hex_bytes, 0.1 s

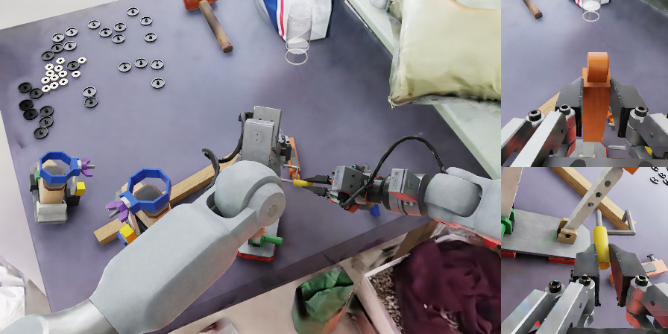R 118 918 557, -80 47 38, 23 -35 91, 13. L 41 795 603, 16 55 82, 98 -1 -18, 23. Camera 1030, 0 84 55, 100 0 0

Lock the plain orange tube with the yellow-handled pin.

80980480581E8107E4FFF800800800800800800EA7
